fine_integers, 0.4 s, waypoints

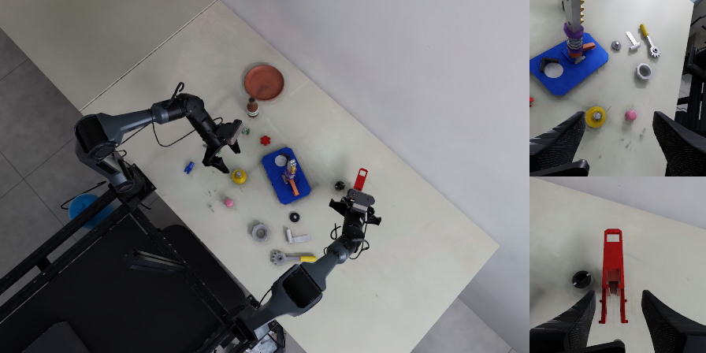R 505 -263 80, 64 29 -71, 42 -91 0, 53. L 282 90 192, 1 -65 -76, -87 -38 31, 78. Camera 105 -255 1337, 18 20 -96, 73 -68 0
50524,-26257,7983,-26957,-5913,-11217,5268,28236,9031,19197,21600,-12577,4764,7755

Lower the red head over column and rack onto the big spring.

51457,-25421,6993,-26903,-6053,-11179,4232,28239,9027,19180,21598,-12575,4761,7811
